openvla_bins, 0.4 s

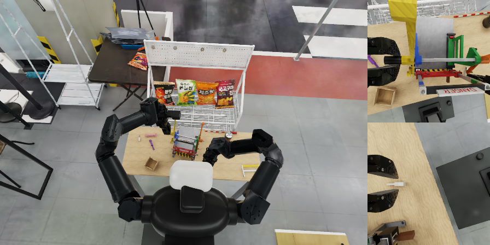R 165 288 1420, -3 51 86, -92 -35 18, 24. L -98 66 1343, 22 59 78, -23 81 -55, 18. Camera 1408, 3 -52 -85

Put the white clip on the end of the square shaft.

127 133 136 128 127 126 84 128 128 128 128 128 128 0
